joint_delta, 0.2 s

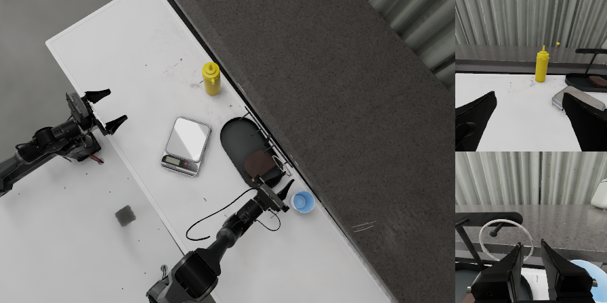R joints 10 119 -52 2 -57 0, 519 -209 147, 99 15 -7, 15 -99 0, 28. L joints 0 -1 3 -5 13 -1, 186 297 175, 98 1 -17, 1 -100 0, 100. Camera 316 -169 1096, 10 14 -98, 83 -55 0

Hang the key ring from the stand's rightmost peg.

R500497506500498500501
